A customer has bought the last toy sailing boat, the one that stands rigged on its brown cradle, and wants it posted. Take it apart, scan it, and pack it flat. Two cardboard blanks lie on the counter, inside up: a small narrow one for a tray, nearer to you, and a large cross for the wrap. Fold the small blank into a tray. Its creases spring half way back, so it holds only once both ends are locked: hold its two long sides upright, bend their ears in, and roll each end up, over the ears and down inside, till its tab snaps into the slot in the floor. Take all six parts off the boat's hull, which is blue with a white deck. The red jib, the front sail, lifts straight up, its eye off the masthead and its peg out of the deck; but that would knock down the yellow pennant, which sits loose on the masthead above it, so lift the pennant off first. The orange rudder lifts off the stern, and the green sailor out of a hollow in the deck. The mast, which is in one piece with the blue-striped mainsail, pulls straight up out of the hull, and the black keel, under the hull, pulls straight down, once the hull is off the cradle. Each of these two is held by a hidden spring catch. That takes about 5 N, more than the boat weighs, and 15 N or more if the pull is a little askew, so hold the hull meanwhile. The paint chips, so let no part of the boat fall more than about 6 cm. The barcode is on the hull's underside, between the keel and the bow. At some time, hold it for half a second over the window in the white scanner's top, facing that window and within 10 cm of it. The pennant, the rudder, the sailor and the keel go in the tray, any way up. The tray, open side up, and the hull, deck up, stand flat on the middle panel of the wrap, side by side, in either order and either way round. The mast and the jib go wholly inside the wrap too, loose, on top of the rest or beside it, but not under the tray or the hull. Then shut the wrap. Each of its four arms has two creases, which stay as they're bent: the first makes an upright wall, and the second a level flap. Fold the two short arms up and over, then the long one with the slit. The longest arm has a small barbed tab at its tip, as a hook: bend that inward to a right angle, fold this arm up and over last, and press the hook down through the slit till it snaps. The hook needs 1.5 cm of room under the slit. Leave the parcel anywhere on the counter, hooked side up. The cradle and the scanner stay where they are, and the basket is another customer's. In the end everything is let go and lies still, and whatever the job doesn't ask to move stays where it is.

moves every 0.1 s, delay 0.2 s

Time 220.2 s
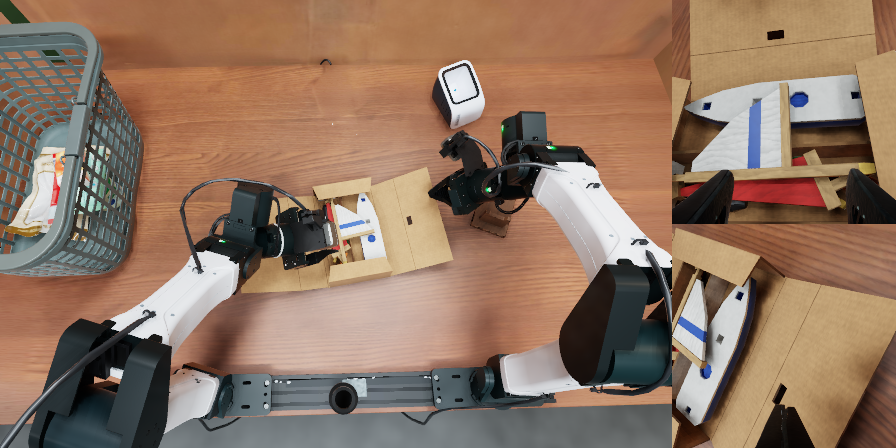C571 R542672322440578519572542555000 L496677304577559524518516403051

R506489525492526506500 L498507493
R504499522495520506500 L498507493
R502506518498515505500 L498507493
R500503511499509504500 L498506494
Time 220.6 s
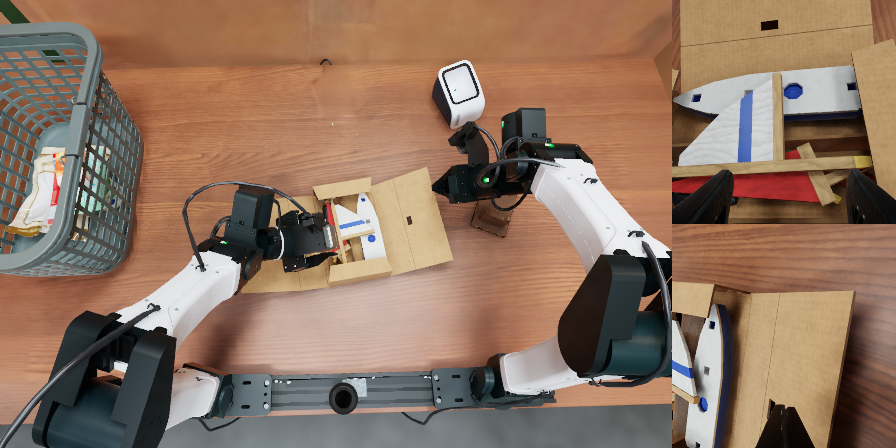C571 R545675327445580523583550526000 L496680303577559523518515403051

R498498503498505504500 L498504496
R497490504501503504500 L499503498
R497486505503502504500 L500502499
R497486505503501503500
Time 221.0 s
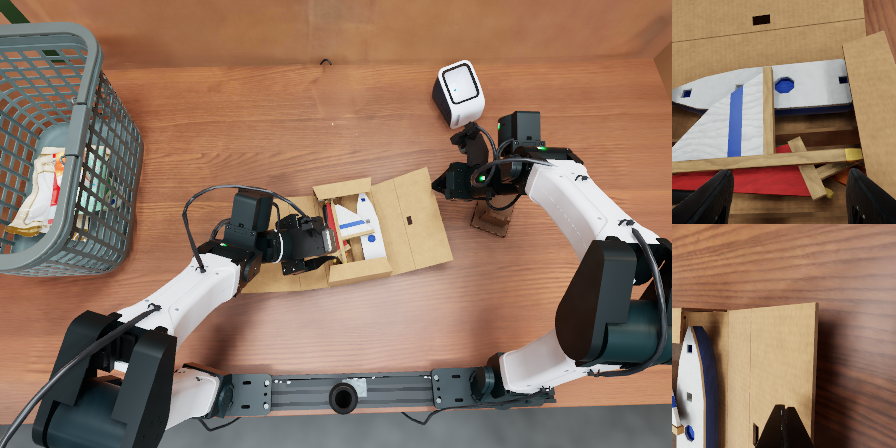C571 R546679329446581525584551517000 L495681301577560522517514402051

R497485506503501503500
R497485506504501503500
R497486506504500503500
R497486505504500503500
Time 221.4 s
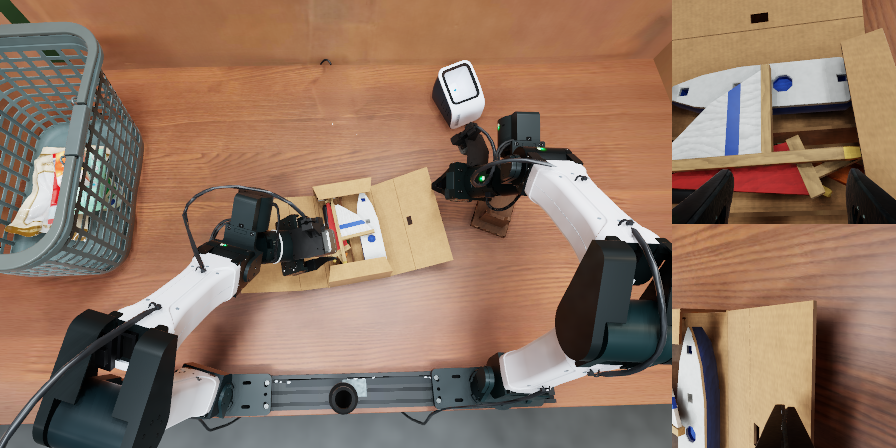C571 R546679329446580525584552515000 L495681301577560521516514402051

R498487505504500502500
R499488505504500501500
R500491505503500500500
R500494503
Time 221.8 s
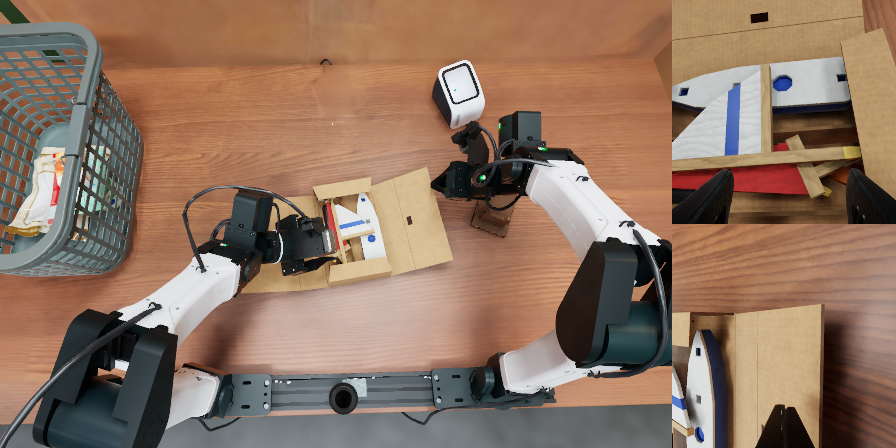C571 R545678330445579526583554515000 L495681301577560521516514402051

R500498502
hold
hold
hold
